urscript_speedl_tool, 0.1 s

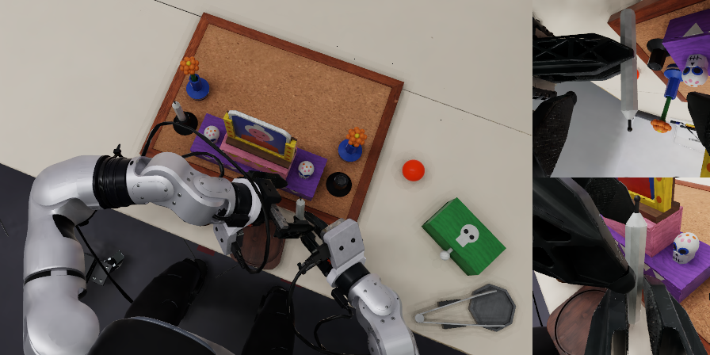R 56 748 105, -56 32 76, 83 18 53, 12. L 43 716 122, 72 69 7, -43 36 82, 80. Camera 849, 0 97 22, 100 0 0

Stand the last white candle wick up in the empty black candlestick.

speedl(in_tool([0.001, 0.074, -0.022, -0.57, 0.12, 0.07]), a=5) # right
rq_move(231) # right
speedl(in_tool([0.005, 0.016, -0.153, -0.02, -0.04, -0.06]), a=5) # left
rq_move(0) # left
